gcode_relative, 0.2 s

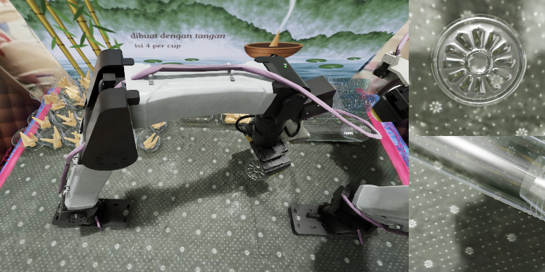R 211 -395 193, 23 11 -97, 44 -90 0, 19. L 140 -129 107, 1 -13 -99, -93 -36 3, 77. Camera -81 4 552, 52 3 -85, 3 -100 -2

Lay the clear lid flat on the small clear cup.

T1 G91 G1 X0.0 Y0.0 Z0.0 A0.0 B0.0 C0.0 S19.8
T2 G91 G1 X-0.2 Y-1.7 Z-5.1 A-0.2 B0.1 C0.1 S77.8
